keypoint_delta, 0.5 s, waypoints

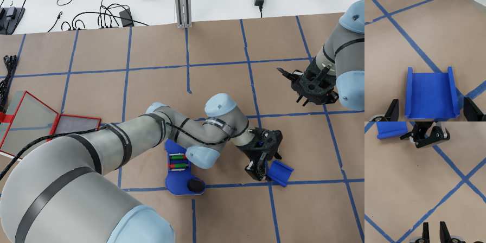R 319 665 364, 0 100 0, -73 0 68, 17. L 246 805 195, 60 71 -38, -54 0 -84, 79. Camera 823, -5 91 42, 100 6 0

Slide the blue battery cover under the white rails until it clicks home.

R500500500497500503503500497 L502502499521500532478500466
